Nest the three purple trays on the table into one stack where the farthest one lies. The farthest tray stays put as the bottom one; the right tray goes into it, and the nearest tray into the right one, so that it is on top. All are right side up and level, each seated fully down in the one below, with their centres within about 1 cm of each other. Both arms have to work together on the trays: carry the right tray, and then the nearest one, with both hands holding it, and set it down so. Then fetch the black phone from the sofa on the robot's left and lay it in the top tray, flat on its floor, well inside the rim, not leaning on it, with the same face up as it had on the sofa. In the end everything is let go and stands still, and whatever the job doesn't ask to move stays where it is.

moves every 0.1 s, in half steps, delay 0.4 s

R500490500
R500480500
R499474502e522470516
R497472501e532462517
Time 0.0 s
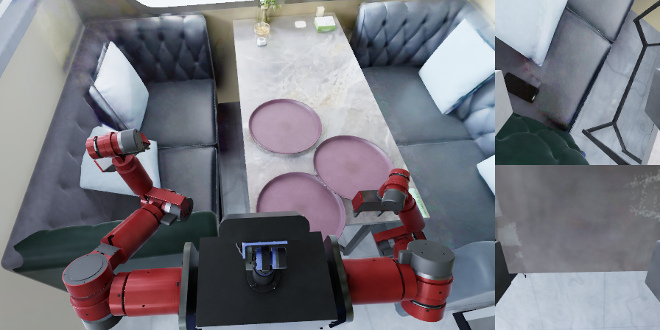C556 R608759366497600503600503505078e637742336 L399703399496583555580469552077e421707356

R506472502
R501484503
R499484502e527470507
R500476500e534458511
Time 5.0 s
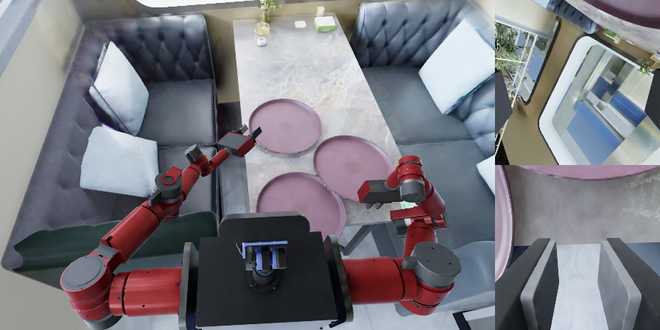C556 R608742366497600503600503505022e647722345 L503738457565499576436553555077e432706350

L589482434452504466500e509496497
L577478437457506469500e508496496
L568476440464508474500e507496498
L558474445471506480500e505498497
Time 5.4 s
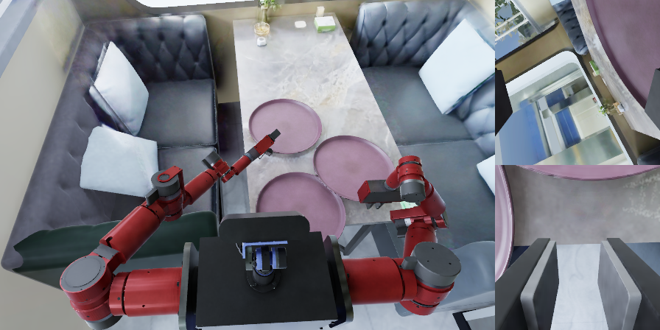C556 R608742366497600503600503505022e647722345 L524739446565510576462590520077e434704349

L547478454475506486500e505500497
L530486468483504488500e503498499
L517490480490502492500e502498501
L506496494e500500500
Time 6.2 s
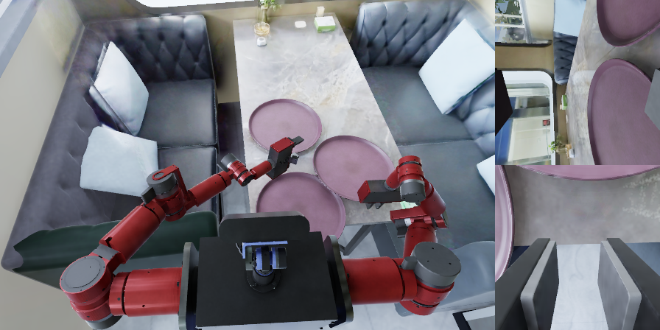C556 R608742366497600503600503505022e647722345 L546732427574521564489598481077e436703348

R498504499498502506500e504506495
R491510503498512518500e514520477
R488516511500526534500e525534456
R497518522502538547500e537546432
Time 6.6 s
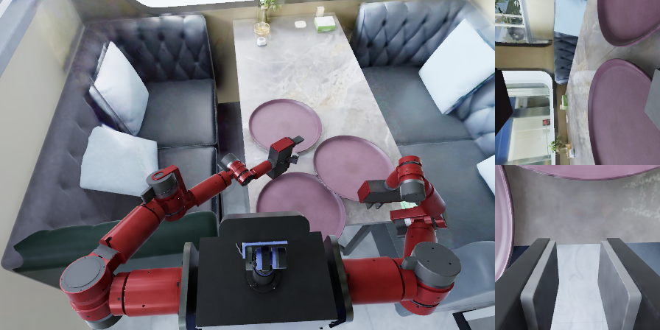C556 R608742366497600503600503505022e648723345 L546732427574521564489598481077e436703348

R515514537504548552500e543548413
R543506548507556549500e544542403
R574498556514560542500e545532395
R605494553517560533500e542520396
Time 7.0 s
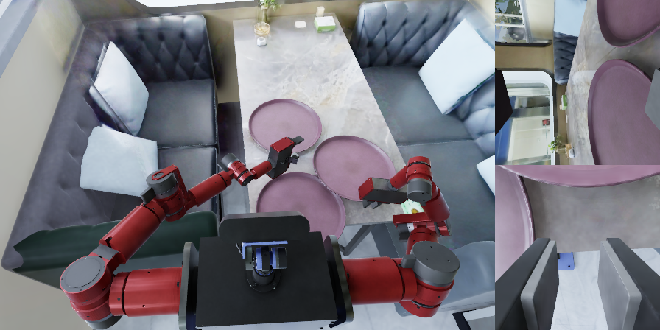C556 R606744368478597506597522492022e651728338 L546732427574521564489598481077e436703348

R626488547517558525500e537510400
R625486535517548514500e529500417
R604488521515536507500e523496436
R566492509508522502500e513496460
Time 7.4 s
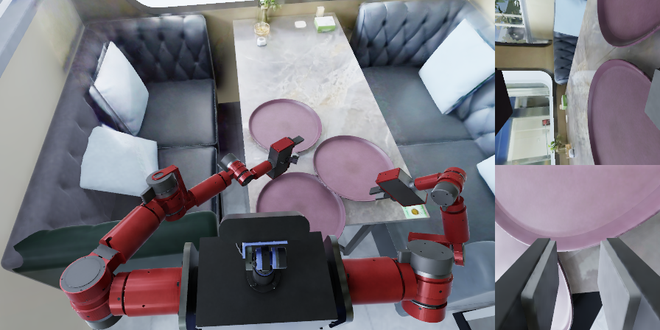C556 R617744380452583530572556460022e660736318 L546732427574521564489598481077e436703348

R525500500502508501500e504498487
R504500499
hold
hold
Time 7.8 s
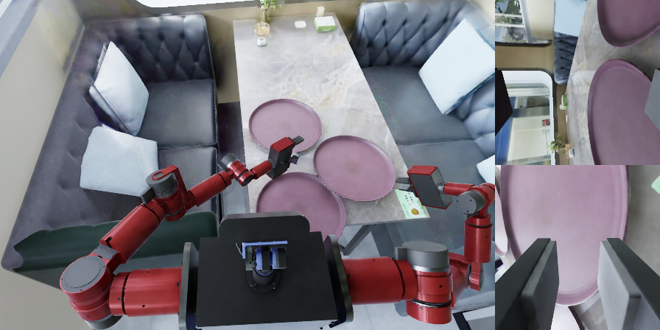C556 R640740387458572555551569448022e666736302 L546732427574521564489598481077e436703348

hold
R497530503498502499500e489516490
R490586505499508497500e464548467
R486598498498508499500e457554457
R488556492e478526476
R497514497
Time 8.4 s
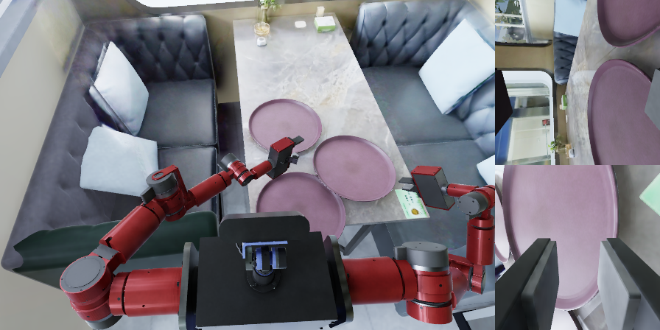C556 R642741388460572556549569447022e666737300 L546732427574521564489598481077e436703348

hold
hold
hold
R496506499 L501502490499502504460
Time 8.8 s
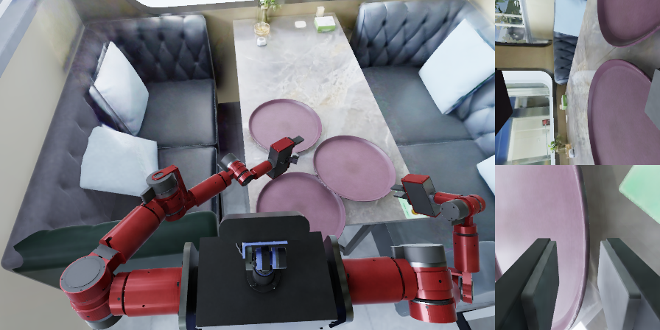C556 R640755388462573557547568444022e660744295 L546732427574521564489598481077e436703348

R494512500 L502504482498504506460
R493514502501502498500 L503502478498502506464
R492514504 L504504476498502508483e485530499
R491516503 L504502474496504505494e488532498
R495510503 L501504485
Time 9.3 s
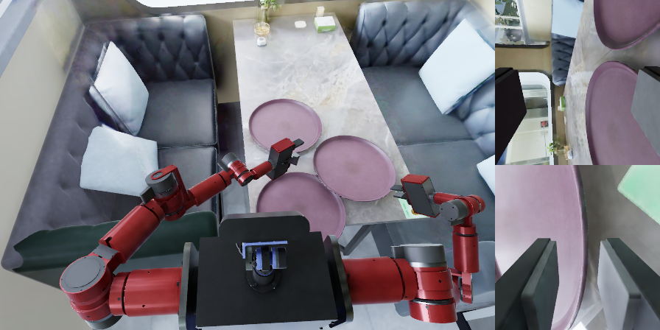C556 R640756388462573557547568444022e660744294 L547733425574523563487597480052e436704349

R497508503 L501504485497502503500
R496510507 L504506476496504507500
R493510508 L505504472498504508500e498524493
R496506505 L503502484e501532490
